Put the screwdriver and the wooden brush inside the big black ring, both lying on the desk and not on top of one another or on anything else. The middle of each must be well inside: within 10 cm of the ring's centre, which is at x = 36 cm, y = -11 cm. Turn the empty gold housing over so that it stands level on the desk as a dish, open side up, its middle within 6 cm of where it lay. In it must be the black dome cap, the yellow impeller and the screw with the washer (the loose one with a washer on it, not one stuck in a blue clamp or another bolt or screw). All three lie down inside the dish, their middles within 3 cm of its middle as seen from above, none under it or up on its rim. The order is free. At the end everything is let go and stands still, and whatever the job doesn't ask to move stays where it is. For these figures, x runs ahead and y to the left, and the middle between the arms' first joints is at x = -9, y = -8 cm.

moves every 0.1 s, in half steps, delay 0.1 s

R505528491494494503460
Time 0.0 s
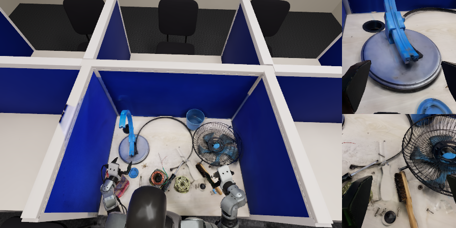C561 R555717294468559575593503538082e560714229 L438744312529531590596495471082e444736230

R510556483488490505460
R514574479484486506470
R514574481484484504490
R514568481486484503500e501488472
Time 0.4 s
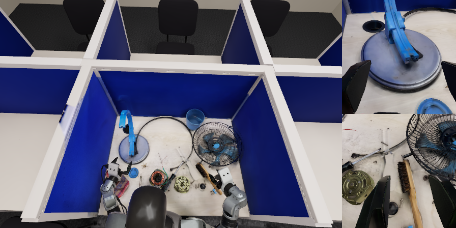C561 R557727291462563568590509542040e559715225 L438744312529531590596495471082e444736230

R514568481486484503500e506484475
R510562483488486505500
R509554487490488505500
R509544487492490503500
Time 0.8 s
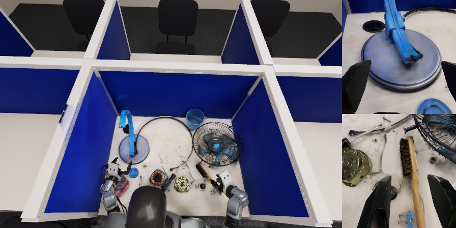C561 R560740287456568559587515548039e559714222 L438744312529531590596495471082e444736230

R507538487492490503500
R507530491494492501500e510484499
R507524493496494500500e512482499
R504514498498496500500
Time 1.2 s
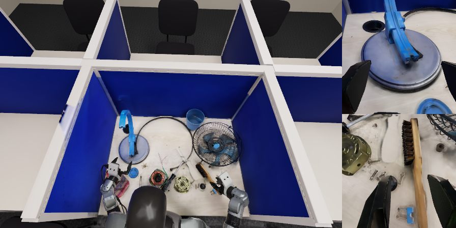C561 R561747285452570552584519551039e559713222 L438744312529531590596495471082e444736230

R500512498498496502500
R504510498
R504508500500496502500
R504508500500496502500
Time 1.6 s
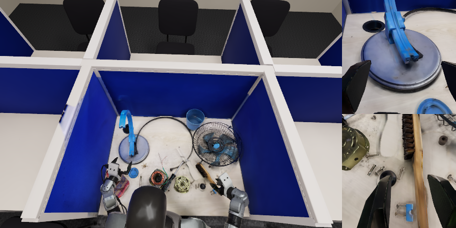C561 R561750284450571550583521552039e560712222 L438744312529531590596495471082e444736230

R504506500e510484503
Re510484499
R500496504
R496494504
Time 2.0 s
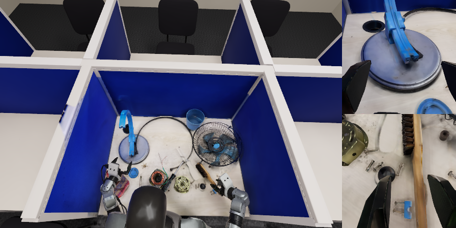C561 R562752283449571548582522553039e561710222 L438744312529531590596495471082e444736230

R500494504
R500494504
R500494504
R502496504
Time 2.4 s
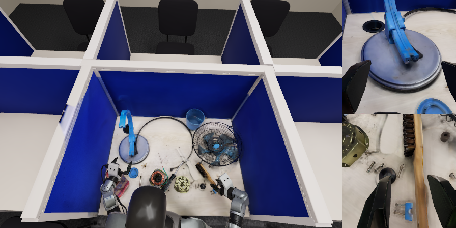C561 R562752283449571549582522553039e561710222 L438744312529531590596495471082e444736230

R502496502
hold
hold
hold
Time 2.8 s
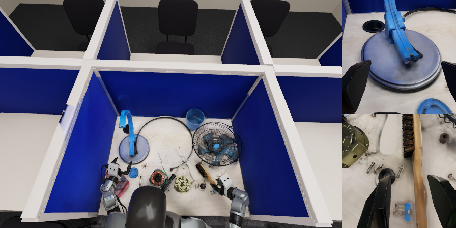C561 R562751283449570549582522553039e561710222 L438744312529531590596495471082e444736230

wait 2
R501518506498498500500
R503534510
R503544510498496498500
R502544502
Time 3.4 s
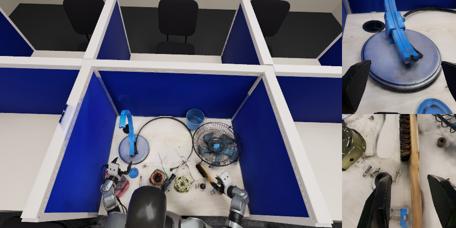C561 R562753286448569550581522554039e561711224 L438744312529531590596495471082e444736230

R500538498
R498532498
R498528498
R496526498e501500508
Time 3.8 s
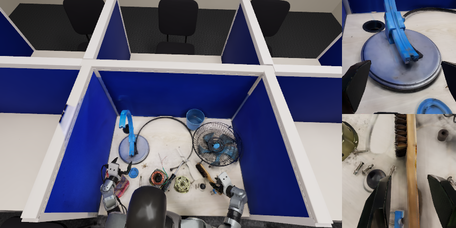C561 R562758286448570549581522554039e560713226 L438744312529531590596495471082e444736230

R496524498e503498508
R494522499
R494520501
R496514500
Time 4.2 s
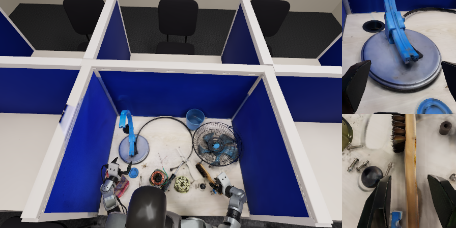C561 R563761286449571549581521554039e560713227 L438744312529531590596495471082e444736230

R496512498
R496508498
R494508499
R494506499
